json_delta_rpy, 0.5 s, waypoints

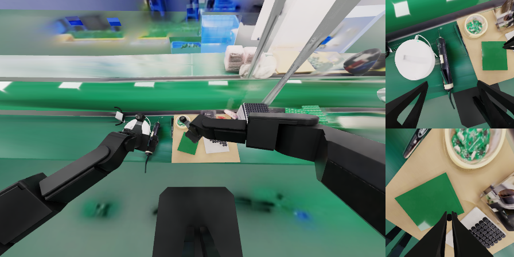R 505 16 39, 13 8 -99, 75 -66 4, 9. L 454 239 126, 47 -13 -87, -27 -96 0, 99. Base. Camera 216 27 632, 50 0 -87, 0 -100 0

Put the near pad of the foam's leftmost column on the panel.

{"right": {"position": {"x": 7.6, "y": -0.3, "z": -7.8}, "rotation": {"roll": 0.3, "pitch": 0.5, "yaw": -0.3}, "grip": 0.08}, "left": {"position": {"x": 0.1, "y": -0.1, "z": 0.0}, "rotation": {"roll": -0.1, "pitch": 0.0, "yaw": 0.0}, "grip": 1.00}}
